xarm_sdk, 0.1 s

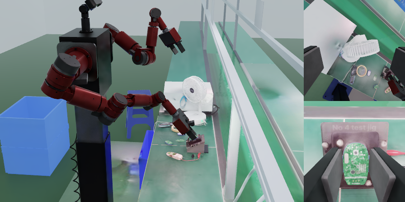R 559 -62 79, 64 1 -77, 1 -100 -1, 29. L 462 406 431, 56 3 -83, 49 -81 31, 78. Camera 516 -1774 893, -10 93 -34, 99 10 0
right.set_servo_cartesian([559.5, -62.1, 79.2, -179.5, -39.5, 0.4])
right.set_gripper_position(316)
left.set_servo_cartesian([461.5, 406.4, 431.1, 159.4, -28.2, 41.2])
left.set_gripper_position(847)

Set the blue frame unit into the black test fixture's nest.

right.set_gripper_position(468)
left.set_gripper_position(846)
